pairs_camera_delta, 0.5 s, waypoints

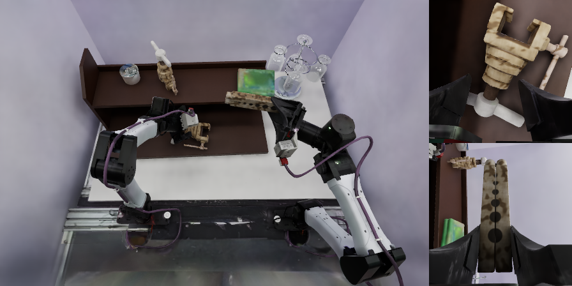R 171 -107 698, -89 -43 16, 8 -48 -87, 44. L -125 -65 1045, 67 0 74, 23 95 -21, 75. Camera 971, 2 -46 -89

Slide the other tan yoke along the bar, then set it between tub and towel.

R: position x=+0 y=+0 z=+0 grip=-44 | L: position x=+5 y=+26 z=+9 rotation rx=-6.1 ry=+0.5 rz=-5.0 grip=-19
